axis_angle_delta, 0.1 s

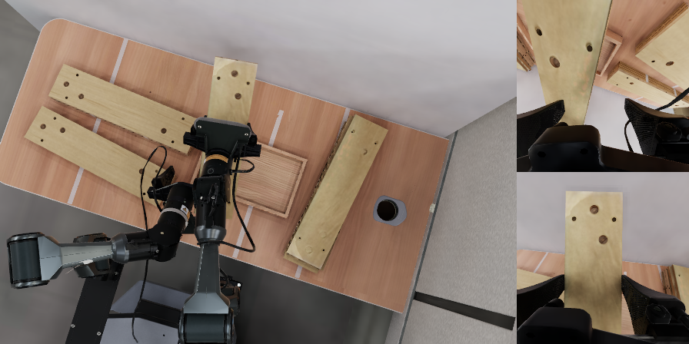R 373 -42 222, 73 16 -67, 17 -98 -5, 91. L 253 -1 173, 75 8 -66, -31 92 -25, 100. Camera 137 -197 1521, 12 4 -99, 33 -94 0

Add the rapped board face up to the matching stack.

right position: -0.4 1.5 -1.9; rotation: -0.45 0.89 -0.01 3.5; gripper: 5.1
left position: 0.4 -0.9 0.2; rotation: 0.91 -0.13 -0.40 7.4
